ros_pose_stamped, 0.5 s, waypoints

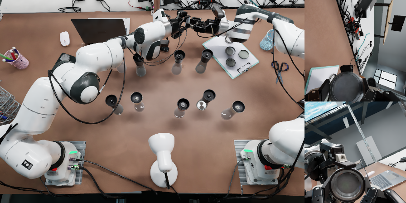R 682 -154 232, 7 98 17, 90 1 -44, 64. L 684 -158 231, 58 -70 -42, 44 -17 88, 63. Camera -44 18 1044, 32 2 -95, -1 -100 -2
right_pose: {position: {x: 0.6821, y: -0.1540, z: 0.2317}, orientation: {x: -0.560, y: -0.321, z: -0.425, w: 0.634}}
right_gripper: {position: 0.0635}
left_pose: {position: {x: 0.6844, y: -0.1583, z: 0.2314}, orientation: {x: 0.756, y: 0.373, z: 0.122, w: 0.525}}
left_gripper: {position: 0.0632}

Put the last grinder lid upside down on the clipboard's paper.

right_pose: {position: {x: 0.6824, y: -0.1559, z: 0.2331}, orientation: {x: -0.560, y: -0.321, z: -0.424, w: 0.635}}
right_gripper: {position: 0.0227}
left_pose: {position: {x: 0.6820, y: -0.1599, z: 0.2313}, orientation: {x: 0.757, y: 0.372, z: 0.123, w: 0.523}}
left_gripper: {position: 0.0888}
